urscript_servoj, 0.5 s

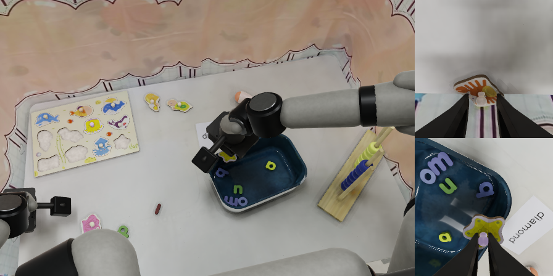R joints -63 41 -86 -112 -18 30 -63, 362 -67 113, -1 0 -100, 82 57 0, 10. L joints 3 87 -24 -117 -33 26 -59, 334 458 21, 1 34 -94, -100 4 0, 28. Camera 19 69 871, 45 -11 -88, -23 -97 0
servoj([-1.0908, 0.7078, -1.4937, -1.9544, -0.3061, 0.5294, -1.0993]) # right
rq_move(227) # right
servoj([0.0444, 1.5163, -0.4199, -2.0455, -0.5743, 0.4586, -1.0315]) # left
rq_move(175) # left

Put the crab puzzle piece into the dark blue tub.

servoj([-1.0623, 1.0565, -1.5984, -2.0488, -0.3111, 0.4457, -0.9057]) # right
rq_move(238) # right
servoj([0.0456, 1.5061, -0.4166, -2.0391, -0.5823, 0.4560, -1.0320]) # left
rq_move(210) # left
